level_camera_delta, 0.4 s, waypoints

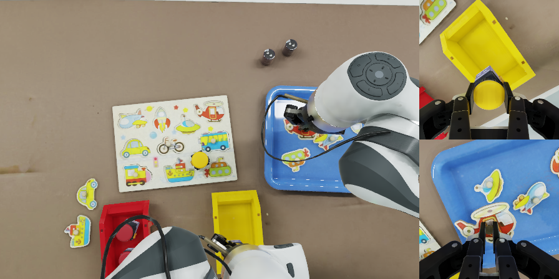R 222 761 137, 0 100 -1, 95 0 -31, 12. L 60 714 -133, -2 100 0, 82 2 -57, 40. Camera 867, 1 99 14, 100 -1 0

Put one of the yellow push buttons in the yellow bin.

R500500500500500500488 L511502492500500497460
